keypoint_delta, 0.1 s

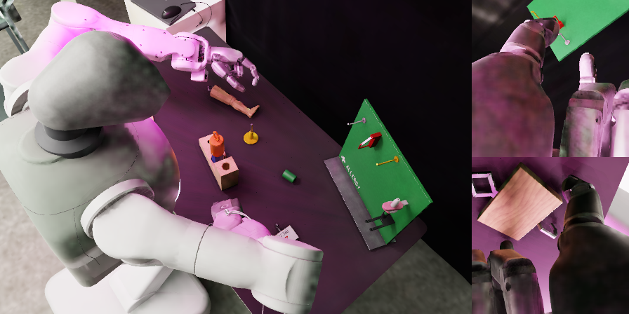R -35 1139 427, 5 100 -1, -8 0 -100, 80, tips -60 -52 201, -58 -148 200, -26 -78 97, -6 -81 91, 13 -87 80. L 39 905 789, 50 43 -75, 76 20 62, 35, tips -51 76 194, -51 120 194, -28 80 95, -8 83 91, 11 89 81. Camera 1156, 0 86 51, 100 0 0

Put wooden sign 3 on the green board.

R500501500500500496500500505 L500500500503501503497499497t500500500i500500500
